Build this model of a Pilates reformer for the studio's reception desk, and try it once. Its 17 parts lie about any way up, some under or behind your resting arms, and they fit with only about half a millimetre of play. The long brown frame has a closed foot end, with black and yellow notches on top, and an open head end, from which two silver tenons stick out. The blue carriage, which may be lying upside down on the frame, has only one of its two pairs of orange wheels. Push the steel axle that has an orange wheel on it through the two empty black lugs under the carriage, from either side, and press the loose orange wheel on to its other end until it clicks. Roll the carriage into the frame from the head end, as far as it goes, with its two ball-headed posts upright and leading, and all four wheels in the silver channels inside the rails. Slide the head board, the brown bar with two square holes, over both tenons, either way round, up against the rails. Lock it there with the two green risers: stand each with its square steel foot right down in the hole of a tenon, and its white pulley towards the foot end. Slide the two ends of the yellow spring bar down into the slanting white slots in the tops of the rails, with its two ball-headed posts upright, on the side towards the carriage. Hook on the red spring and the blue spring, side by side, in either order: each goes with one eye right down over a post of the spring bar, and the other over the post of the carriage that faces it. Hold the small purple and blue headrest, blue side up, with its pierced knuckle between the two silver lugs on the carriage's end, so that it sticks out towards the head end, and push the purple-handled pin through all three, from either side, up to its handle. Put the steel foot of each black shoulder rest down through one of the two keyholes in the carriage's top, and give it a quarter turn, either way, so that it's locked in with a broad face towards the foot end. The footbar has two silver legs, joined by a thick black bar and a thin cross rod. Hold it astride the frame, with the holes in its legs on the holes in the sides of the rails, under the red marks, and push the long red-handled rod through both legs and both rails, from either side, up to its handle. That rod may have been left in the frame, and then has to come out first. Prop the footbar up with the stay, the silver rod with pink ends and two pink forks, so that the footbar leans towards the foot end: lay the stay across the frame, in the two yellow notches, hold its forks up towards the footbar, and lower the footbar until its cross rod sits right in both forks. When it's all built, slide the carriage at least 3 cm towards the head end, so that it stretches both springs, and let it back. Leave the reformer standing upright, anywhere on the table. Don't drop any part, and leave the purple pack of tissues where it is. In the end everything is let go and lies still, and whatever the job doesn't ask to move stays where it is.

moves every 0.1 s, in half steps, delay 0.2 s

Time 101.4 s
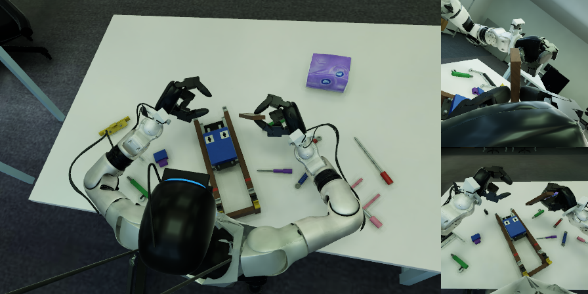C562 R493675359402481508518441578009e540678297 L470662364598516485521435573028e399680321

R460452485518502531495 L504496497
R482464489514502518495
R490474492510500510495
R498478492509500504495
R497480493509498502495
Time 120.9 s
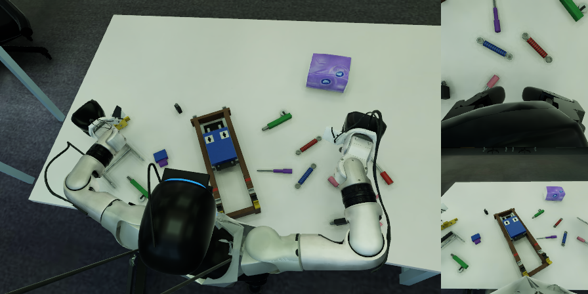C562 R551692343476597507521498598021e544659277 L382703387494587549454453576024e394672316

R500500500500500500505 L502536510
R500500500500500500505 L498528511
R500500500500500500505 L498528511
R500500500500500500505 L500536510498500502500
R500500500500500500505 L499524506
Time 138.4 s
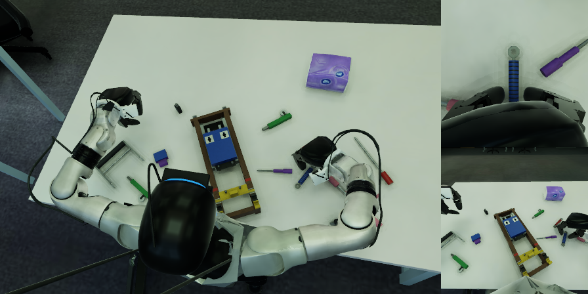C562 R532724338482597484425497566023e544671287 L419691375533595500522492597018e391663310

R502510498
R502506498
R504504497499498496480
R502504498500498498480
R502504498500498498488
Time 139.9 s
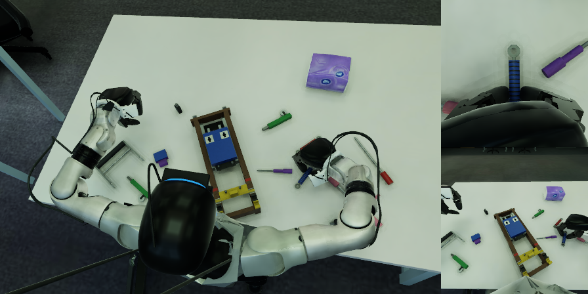C562 R532725338484597484424498565011e544671287 L419691375533595500522492597018e391663310

R405402502503462507492
R365410500503444507492
R353426496503438507492
R344444495503434507492
R340454494502434508492
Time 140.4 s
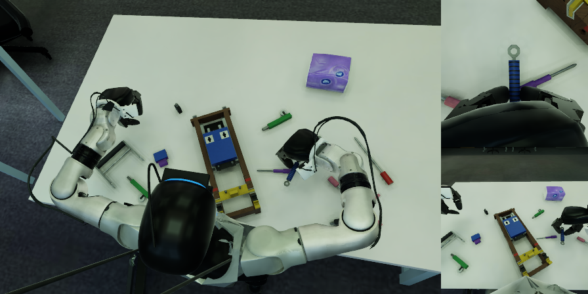C562 R515710337491597478409501542011e542666290 L419691375533595500522492597018e391663310

R340470494502434508492
R342480494502436508492e443524595
R364498494502444508492e437530585
R388504499503454507492
R427508504505470505492
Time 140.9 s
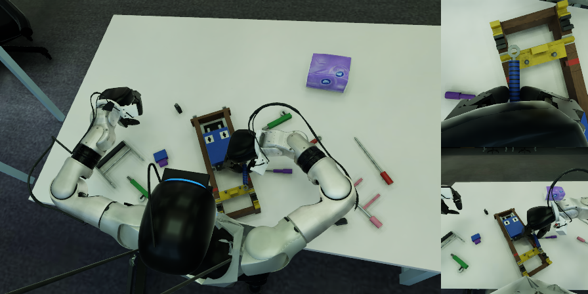C562 R480707334500597474400498491011e534668306 L419691375533595500522492597018e391663310

R447506502505478503492
R474498505505490503492
R484494503503494504492
R493490503503498506492
R492488502503498506492
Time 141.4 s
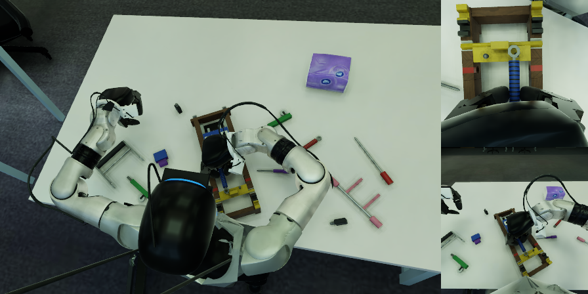C562 R471710334505597475403499477011e525672314 L419691375533595500522492597018e391663310

R492488502503498506492
R492488502503498506492
R494490501
R494492501
R496494501
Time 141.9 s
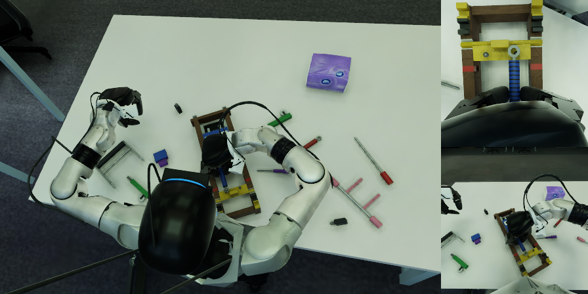C562 R471709334503597476403497476011e525672314 L419691375533595500522492597018e391663310

hold
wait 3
R500502498
R498502498501498504492
R498504498
R500508498501498506492
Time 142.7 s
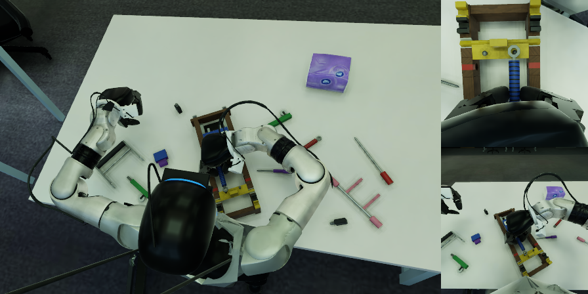C562 R470708334502597477403496476011e525672314 L419691375533595500522492597018e391663310

R502510498
R502512500
R502510502
R502510500
R502510500
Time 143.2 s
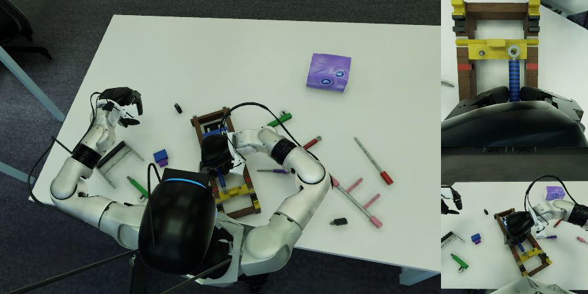C562 R470710334499597478404493474011e526673314 L419691375533595500522492597018e391663310

R502512500
R502512500
R500510500
R500510500
R502512500
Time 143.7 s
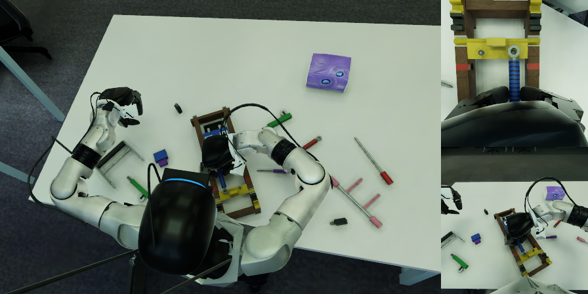C562 R470711334499597478404493474011e526674314 L419691375533595500522492597018e391663310

R502512500
R504514497
R504516497
R504520497
R500500500500500500492
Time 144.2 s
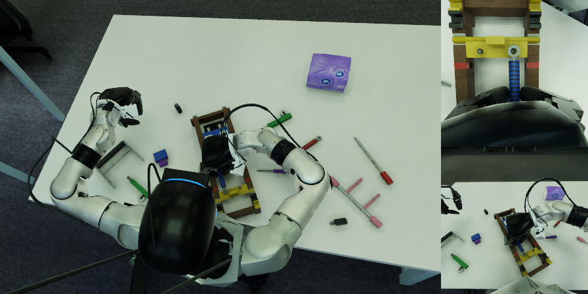C562 R469711334498598478404492474011e525674314 L419691375533595500522492597018e391663310

hold
hold
hold
hold
R500500500
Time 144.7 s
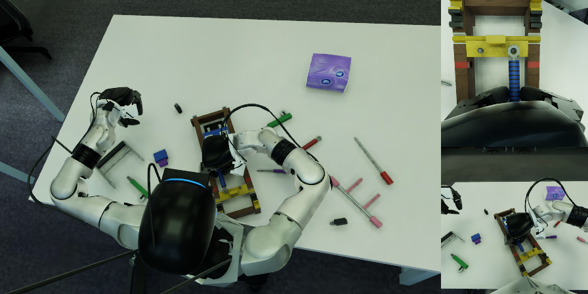C562 R470711334498598479404493474011e525674314 L419691375533595500522492597018e391663310

R500498500
R500494500
R500490500
R500490500
R500492500
R502496502
R502496502
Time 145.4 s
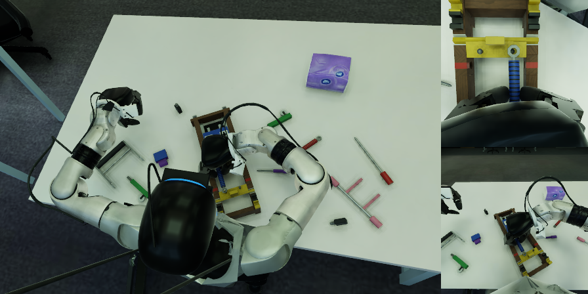C562 R469710334498597478404492474011e525674314 L419691375533595500522492597018e391663310

R500496502
R500496502
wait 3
R502502500
R502502500498500500492
R502504502
R502508502496502503492
R500510500
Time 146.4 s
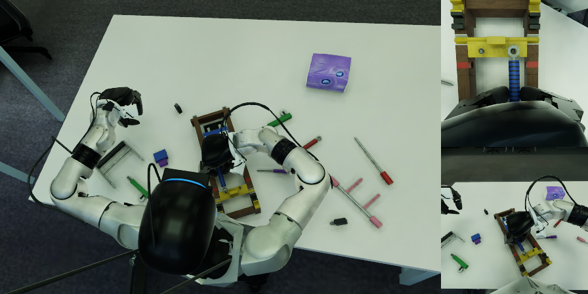C562 R470710334498598478404492474011e525674314 L419691375533595500522492597018e391663310

R500510498
R502510498
R502512500
R502514500
R502514500
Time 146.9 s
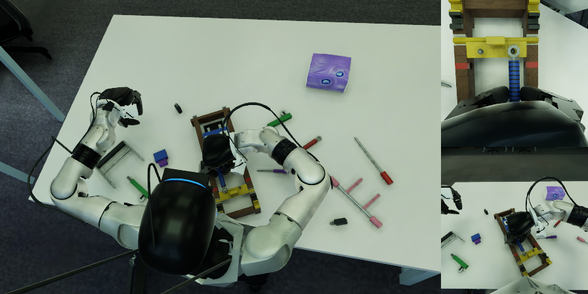C562 R470710334496597477404490475011e526674314 L419691375533595500522492597018e391663310

R500514500
R500514500
R500514500
R500514498
R500514498
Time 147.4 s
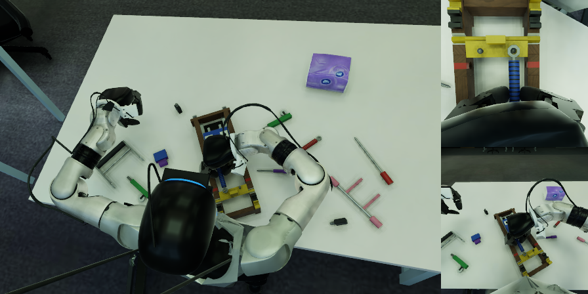C562 R470712334496597477404490475011e525675314 L419691375533595500522492597018e391663310

R500516498
R500514500
R500510500
R500508500
R500508500
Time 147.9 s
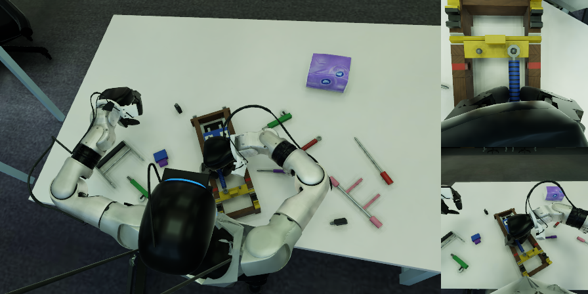C562 R470713334497597477404491475011e525676314 L419691375533595500522492597018e391663310

R500508500
R500506500
R500504500
hold
hold
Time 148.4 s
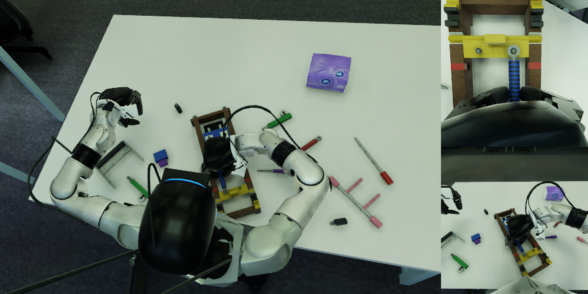C562 R470713334497597477404491475011e525676314 L419691375533595500522492597018e391663310

R500502500500500498518
R500502500500500498518
R500502500500500498514
R502500500500498500509
R502498498500498500508
R502498498500498500507
R502498498500500500506
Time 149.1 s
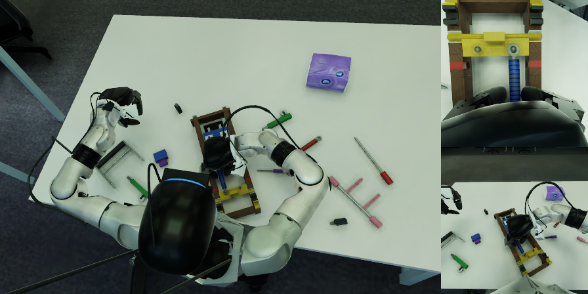C562 R470714335497597477403491476017e525676314 L419691375533595500522492597018e391663310

R500498500500500500506
R500498500500500500505
R500498500500500500505
R498498500500500500505
R498498500500500500505
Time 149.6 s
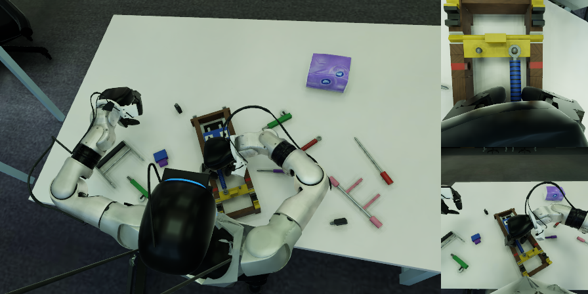C562 R470714334498597477404492475018e526675313 L419691375533595500522492597018e391663310

R500476500500500502505
R500452500500500502505
R544456516502524500513
R586472532502546498513
R617496545502562498511
R621510548502564498509
R622518550504566497507
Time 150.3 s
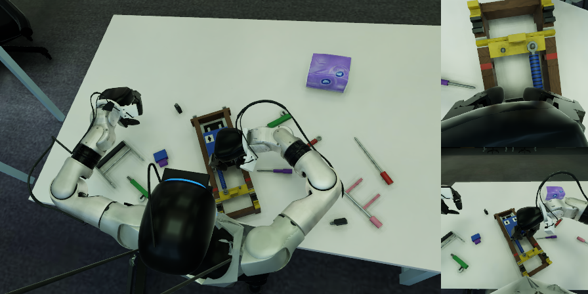C562 R483708339495598479400494497024e532672308 L419691375533595500522492597018e391663310

R627518555505568495506
R635520555505570493506
R635520555505570495505
R639520555505572493505
R641520556505572493505
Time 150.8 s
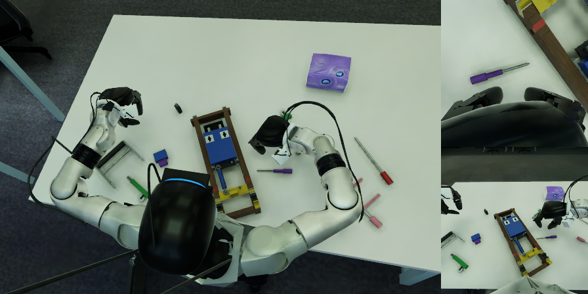C562 R510712350487598485412496546026e539672299 L419691375533595500522492597018e391663310

R627516547503564493505e495520507
R613516539503556493505
R583510527501540494505
R563506518501530494505
R538504507499516496505
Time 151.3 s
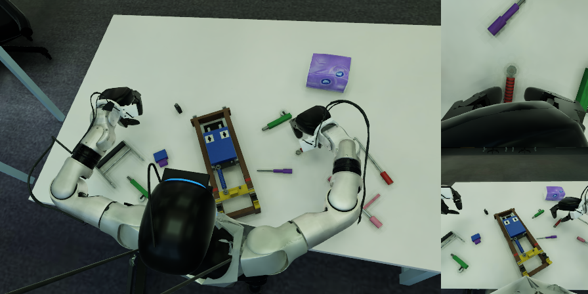C562 R534716361485599493440497580026e539675299 L419691375533595500522492597018e391663310

R519500502499506496505
R510500500499502496505
R506498501501500496505
R506500501501500496505
R506500499499500496505
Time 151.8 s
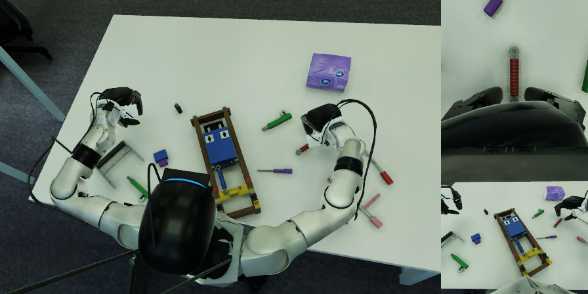C562 R538716362485599494445497584026e538676301 L419691375533595500522492597018e391663310

R504498499500500498505
R504500499500500498505
R504500499500500500505
R502502500500500500505
R500500500500500500505
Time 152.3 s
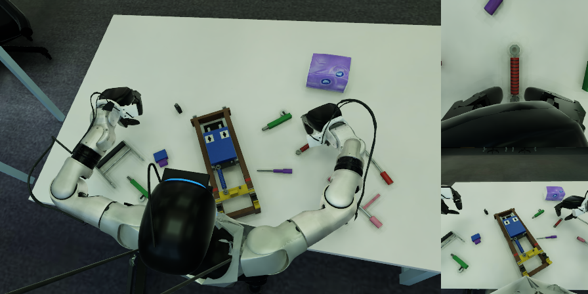C562 R538716362487599494445498584026e538675301 L419691375533595500522492597018e391663310

R498500500500500500505
R498502500500500500505
R500500500500500500505
R500500500500500500505
R500508498500500500505
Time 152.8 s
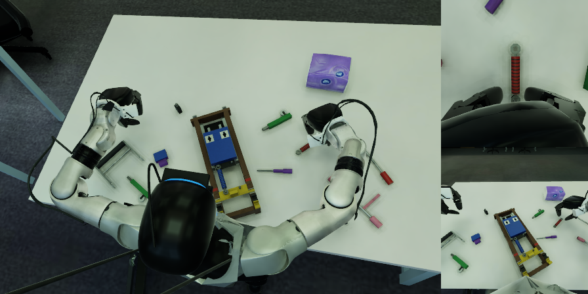C562 R538716362487599494445498584026e538676301 L419691375533595500522492597018e391663310

R500516498500500500505
R500526498500500500505
R500534498498502498505
R499532496498502498505
R502524498500502498505
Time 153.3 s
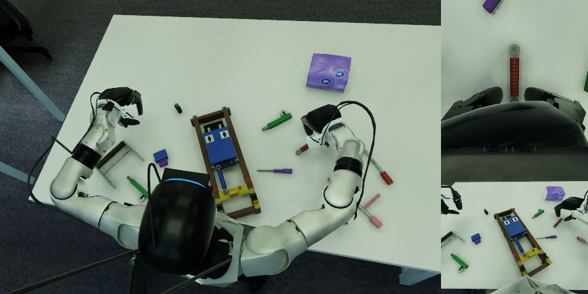C562 R538719362487599494445497583026e538677301 L419691375533595500522492597018e391663310

R502520498500500500490
R500520498500500500490
R499522496498500500493
R501520494
R499520496
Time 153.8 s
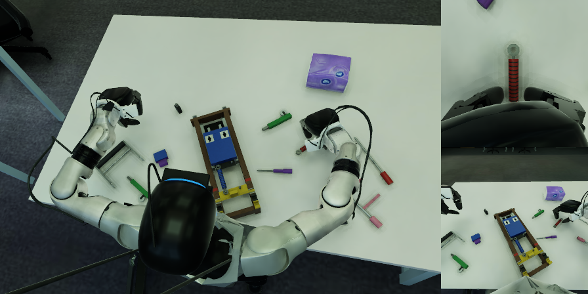C562 R538723362487599495445497584023e537678302 L419691375533595500522492597018e391663310

R501518496
R501514496
R501510496
R501508496498500498480
R501506496498500498480
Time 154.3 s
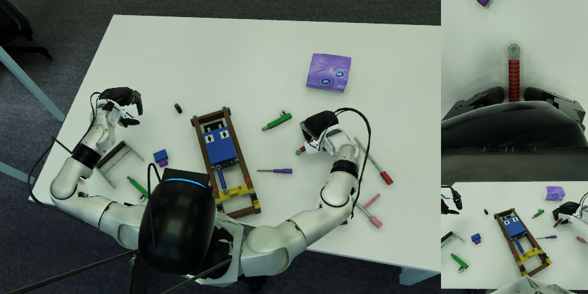C562 R537725362487599495445497584022e537679302 L419691375533595500522492597018e391663310

R501506496498500500487
R501506496498500500492
R501506496498500500492
R500506498498500500492
R500506498
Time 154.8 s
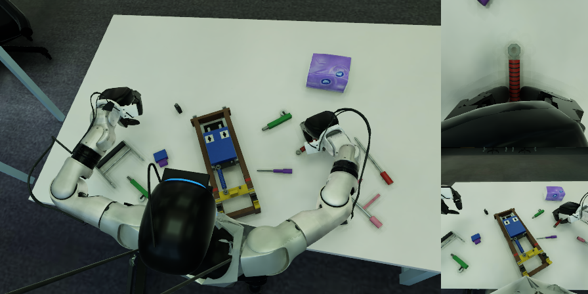C562 R538725362487599495445497584011e537680302 L419691375533595500522492597018e391663310

R500504498
R500504498
R500504498
R500504498
R500504498
R500504498
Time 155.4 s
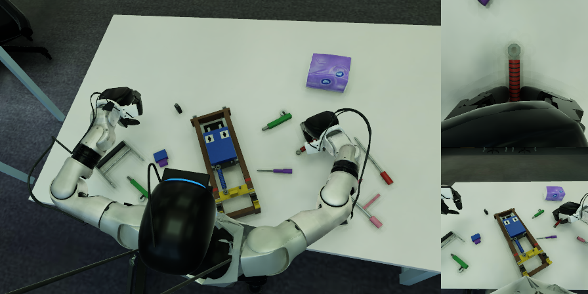C562 R538725362487599495445497583011e537679302 L419691375533595500522492597018e391663310

R500504498
R500482498
R497462496
R465432486500480500492
R430404485507460505492
R395406475507440505492
R377420467505430505492
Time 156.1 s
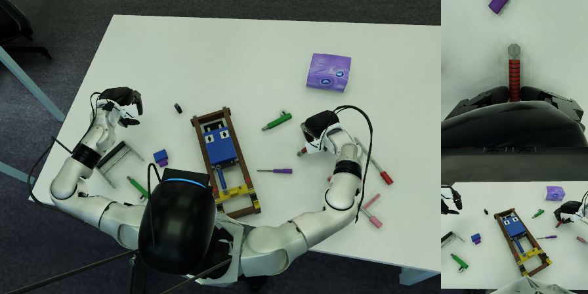C562 R537720359490599490441502581011e539677300 L419691375533595500522492597018e391663310

R370438460505426505492
R372446458505426507492
R372456458505426507492
R374462457503426507492
R373476455503424506492
